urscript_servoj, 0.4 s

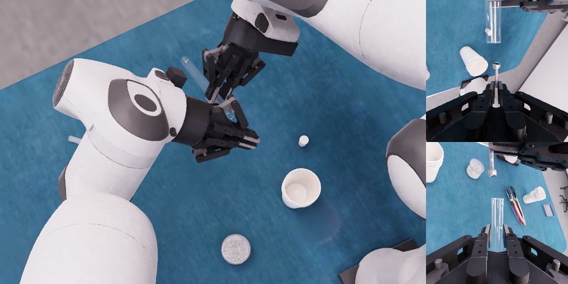R joints 20 13 -17 -122 43 101 119, 451 -77 201, -39 60 -69, 19 79 58, 19. L joints -18 -4 -4 -140 -58 112 -45, 336 -76 254, -38 -69 -61, 35 -72 60, 5. Camera 128 83 1112, 25 -12 -96, -42 -91 0
servoj([0.3420, 0.2261, -0.2942, -2.1298, 0.7483, 1.7682, 2.0770]) # right
rq_move(199) # right
servoj([-0.3194, -0.0746, -0.0759, -2.4369, -1.0147, 1.9536, -0.7870]) # left
rq_move(239) # left

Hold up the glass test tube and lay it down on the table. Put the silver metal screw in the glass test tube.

servoj([0.3421, 0.2261, -0.2960, -2.1298, 0.7483, 1.7682, 2.0697]) # right
rq_move(255) # right
servoj([-0.3080, -0.0358, -0.0648, -2.3948, -0.9858, 1.9339, -0.7912]) # left
rq_move(255) # left
